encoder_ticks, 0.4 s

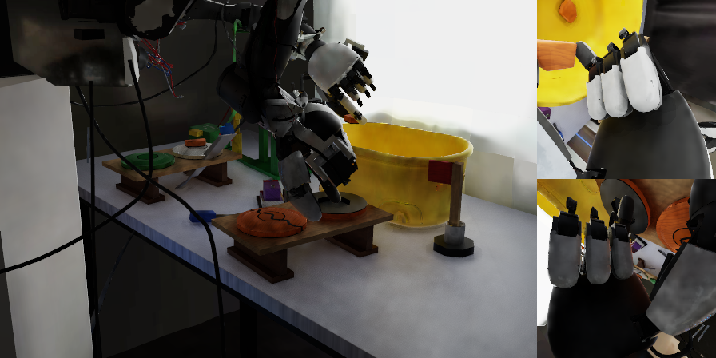R joints -77 -31 9 -145 -67 55, 234 -233 113, 2 -2 -100, -91 -42 -1, 65, tips 31 119 76, 34 29 83, 22 77 10, 38 76 -3, 52 74 -17. L joints 9 -85 99 110 -63 17, 523 -12 167, 14 -5 -99, -30 -95 1, 36, tips 32 -98 74, 33 -37 77, 21 -71 12, 36 -70 -1, 51 -70 -13. Camera -400 -886 438, 60 74 -30, 78 -63 0
1173,1696,2148,397,1283,2679,65,31,119,76,34,29,83,22,77,10,38,76,-3,52,74,-17,2148,1079,3176,3299,1331,2240,36,32,-98,74,33,-37,77,21,-71,12,36,-70,-1,51,-70,-13

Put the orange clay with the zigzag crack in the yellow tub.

1162,1528,2184,435,1197,2591,44,33,110,76,35,38,82,22,77,10,38,76,-3,52,74,-17,2130,1095,3168,3319,1315,2219,55,32,-104,76,32,-31,79,21,-71,12,36,-70,-1,51,-70,-13
